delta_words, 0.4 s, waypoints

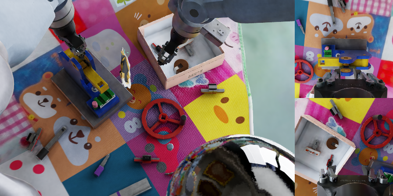R 52 962 531, -21 97 10, -53 -2 -85, 64. L -175 892 497, 7 100 5, -67 1 74, 32. Camera 1113, 0 92 39, 100 0 0

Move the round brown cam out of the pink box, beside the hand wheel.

R right 26 down 40 away 23 tipnear 5 cw 25 tipright 4 open 1 L left 1 tipaway 0 open 1
